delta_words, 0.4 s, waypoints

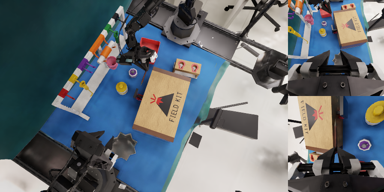R 14 765 339, 33 82 -46, -82 49 28, 4. L -128 611 13, 35 70 62, 87 -1 -49, 33. Camera 891, 0 97 25, 100 0 0

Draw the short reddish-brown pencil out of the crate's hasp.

R right 13 up 38 away 15 tipnear 3 ccw 13 tipleft 4 close 4 L right 0 tipaway 0 open 1
